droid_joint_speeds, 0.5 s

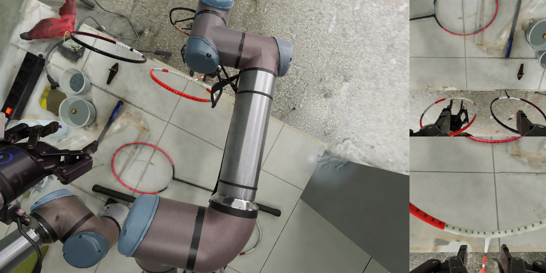R joints 105 -38 47 -78 -82 15, 653 150 94, -37 4 -93, 2 100 4, 47. L joints 72 -126 113 -102 -82 -16, 368 262 416, 46 -1 -89, -1 100 -1, 87. Camera 508 9 854, -5 3 -100, 45 -89 -5

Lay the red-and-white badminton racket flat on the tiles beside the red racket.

[0.00, -0.01, 0.05, -0.04, 0.00, 0.01, 0.47, 0.00, 0.00, 0.00, 0.00, 0.00, 0.00, 0.00]
